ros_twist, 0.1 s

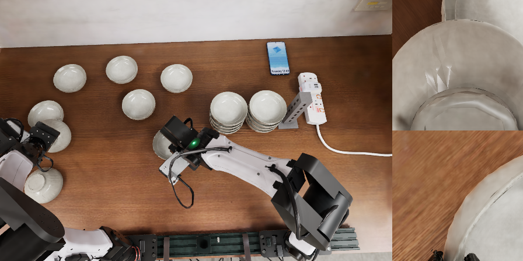R 275 68 52, 22 24 -94, 63 71 33, 10. L 329 508 79, 53 27 -80, 75 -59 29, 76. Camera 66 24 793, 36 0 -93, -4 -100 -1

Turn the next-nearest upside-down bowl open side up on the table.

right_twist: {linear: {x: 0.000, y: 0.000, z: 0.000}, angular: {x: 0.00, y: 0.00, z: 0.00}}
right_gripper: {position: 0.000}
left_twist: {linear: {x: 0.003, y: -0.004, z: 0.004}, angular: {x: -0.01, y: 0.03, z: 0.06}}
left_gripper: {position: 0.076}
